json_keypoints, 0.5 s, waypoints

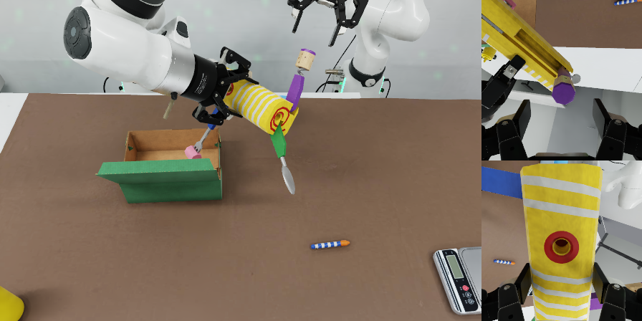R 517 -27 364, -33 67 -67, -56 43 71, 68. L 460 96 469, 68 -33 -66, 25 94 -22, 70. Camera 1064 -33 896, -59 -1 -81, -1 100 0
{"right": {"points": [556.3, -107.5, 443.4, 541.7, -46.1, 332.2, 492.6, -7.8, 395.0]}, "left": {"points": [379.1, 135.4, 547.7, 471.4, 138.5, 458.7, 449.1, 53.2, 478.5]}}

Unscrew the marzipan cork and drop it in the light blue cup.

{"right": {"points": [539.6, -100.7, 459.7, 514.1, -30.5, 362.8, 487.4, -9.7, 396.8]}, "left": {"points": [378.0, 132.1, 549.4, 468.7, 137.6, 458.8, 448.4, 51.2, 479.0]}}
